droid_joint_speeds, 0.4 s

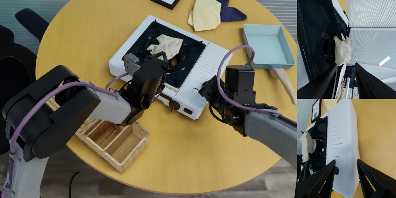R joints 14 96 49 2 -1 46, 418 -163 92, 68 19 -71, -33 -79 -52, 49. L joints -36 120 59 45 -23 -97, 478 1 124, 95 -21 -24, 24 -3 97, 39. Camera -17 6 749, 49 2 -87, 15 -99 6

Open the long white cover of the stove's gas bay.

[0.03, 0.03, 0.02, 0.01, 0.02, 0.02, 0.46, 0.02, 0.06, 0.09, -0.02, 0.02, 0.01, 0.58]
